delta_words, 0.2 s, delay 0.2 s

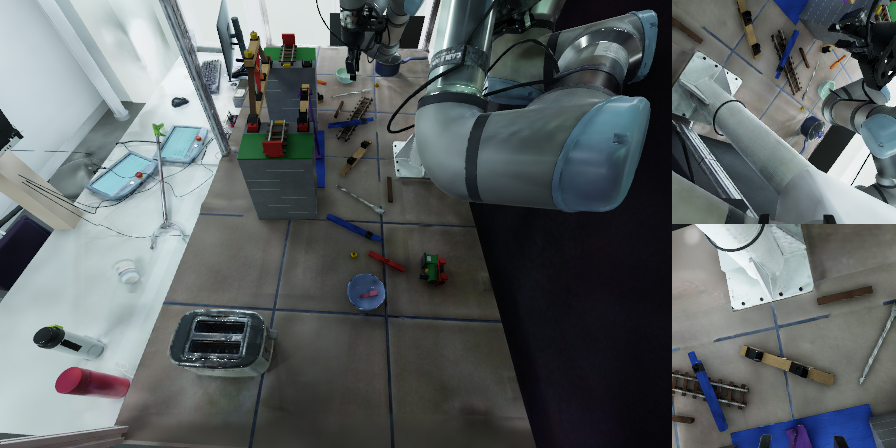R 71 529 1010, 10 98 15, -25 17 -95, 44. L 332 243 713, 5 62 78, -55 -64 54, 38. Camera 1019, 1 82 57, 100 -1 0

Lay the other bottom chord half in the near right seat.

R left 5 down 59 away 2 tipaway 3 cw 16 tipleft 2 close 1 L right 0 open 1
